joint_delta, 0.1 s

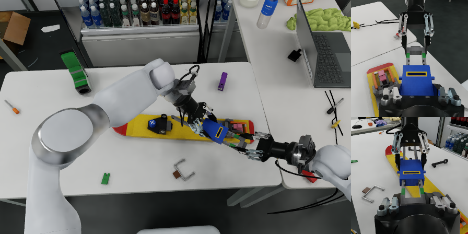R joints -4 8 -53 106 60 -6 -29, 468 -184 132, 43 74 -52, 87 -50 0, 48. L joints 149 82 -85 -50 -69 -11 70, 512 -108 129, -36 -62 -70, -87 50 0, 60. Camera 168 37 896, 47 -1 -88, -3 -100 0

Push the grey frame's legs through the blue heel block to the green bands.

R503515502498503491507486 L500500500500500500500486
